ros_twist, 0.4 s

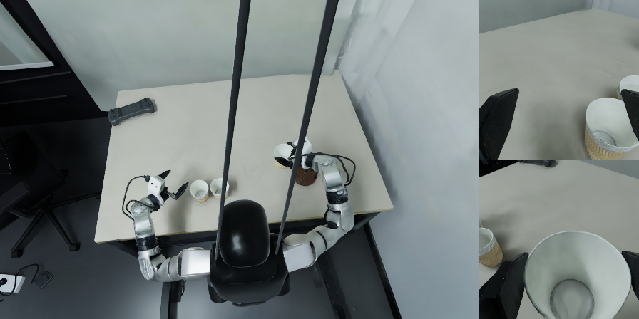R 357 -164 216, 62 67 -40, 72 -69 -3, 71. L 317 221 160, 76 -62 -20, -63 -77 1, 82. Camera -131 16 1049, 49 -2 -87, -8 -100 -2

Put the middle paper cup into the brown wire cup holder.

right_twist: {linear: {x: 0.023, y: -0.209, z: -0.007}, angular: {x: -0.01, y: 0.02, z: -0.98}}
right_gripper: {position: 0.069}
left_twist: {linear: {x: 0.000, y: 0.000, z: 0.000}, angular: {x: 0.00, y: 0.00, z: 0.00}}
left_gripper: {position: 0.082}
